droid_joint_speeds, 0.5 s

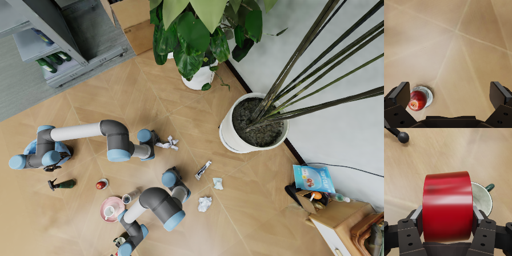R joints -349 -85 123 -162 -88 -4, -528 -455 203, -54 -14 -83, -27 96 1, 47. L joints -23 -85 82 -87 -90 45, -539 288 365, 1 0 -100, 93 37 1, 85. Camera 222 -190 1437, 12 19 -97, 85 -53 0

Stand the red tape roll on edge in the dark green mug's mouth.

[-0.02, 0.03, -0.02, -0.01, -0.01, 0.03, 0.92, 0.00, 0.00, 0.00, 0.00, 0.00, 0.00, 0.00]
